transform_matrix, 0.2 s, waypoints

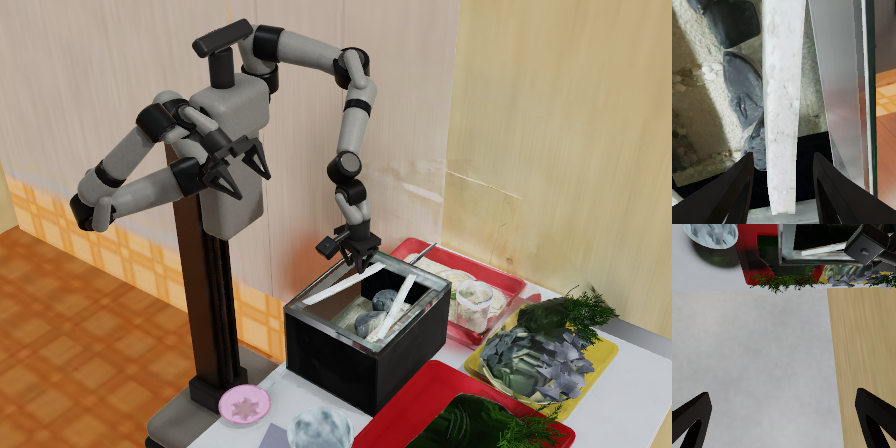R 281 -247 508, 78 2 -63, -1 100 2, 89. L 409 -44 225, -2 -2 -100, -96 28 1, 37. Camera 1196 -1263 1337, -47 68 -56, 82 57 0
right matrix: -0.628 -0.008 0.778 0.281 0.011 1.000 0.019 -0.247 -0.778 0.020 -0.628 0.508; gripper: 0.089
left matrix: -0.276 -0.961 -0.019 0.409 -0.961 0.276 -0.016 -0.044 0.020 0.014 -1.000 0.225; gripper: 0.037

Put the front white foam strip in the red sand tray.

left matrix: -0.280 -0.960 -0.012 0.410 -0.960 0.280 -0.008 -0.042 0.011 0.009 -1.000 0.224; gripper: 0.038
